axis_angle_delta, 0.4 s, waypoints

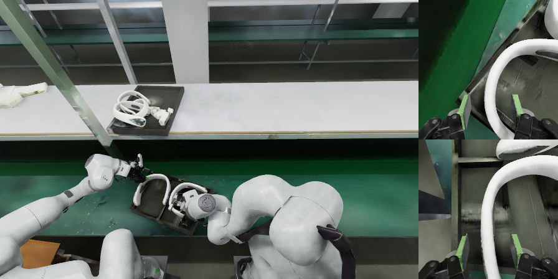R 251 86 126, 16 39 -91, 95 -30 4, 62. L 488 345 141, 22 -57 -79, -93 -36 -1, 61. Camera -46 -66 1078, 66 2 -75, 1 -100 -2

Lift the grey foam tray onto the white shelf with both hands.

right position: 2.3 -3.6 5.8; rotation: 0.11 -0.45 -0.89 6.2; gripper: 7.8
left position: -1.4 2.7 3.6; rotation: 0.46 -0.73 -0.51 3.2; gripper: 7.9
